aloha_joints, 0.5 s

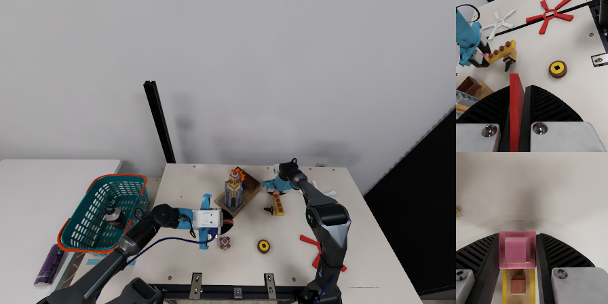R joints 7 115 -88 -3 57 13, 434 -229 34, 18 -2 -98, -6 -100 1, 31. L joints -30 63 -50 -51 49 97, 191 17 227, 21 -80 -56, -93 1 -37, 6. Camera -87 36 853, 70 -2 -71, 1 -100 3
[-0.521, 1.108, -0.874, -0.897, 0.864, 1.689, 0.06, 0.130, 2.008, -1.537, -0.052, 0.997, 0.234, 0.33]

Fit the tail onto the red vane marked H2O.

[-0.521, 1.108, -0.874, -0.897, 0.864, 1.689, 0.00, 0.147, 1.875, -1.434, -0.075, 1.072, 0.621, 0.00]
